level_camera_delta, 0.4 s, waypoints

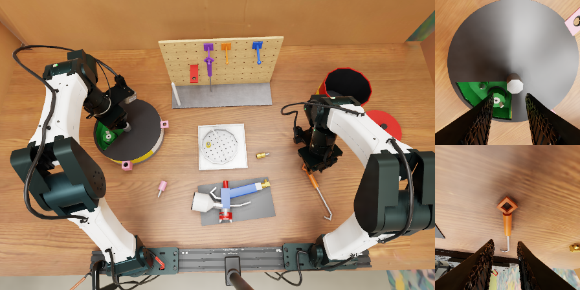R 285 737 183, 14 93 -34, 93 0 38, 31. L -316 693 326, 6 100 2, 78 -3 -63, 42. Camera 801, -1 94 34, 100 1 0

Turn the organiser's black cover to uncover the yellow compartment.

R500500500500500500501 L511503498498499505501
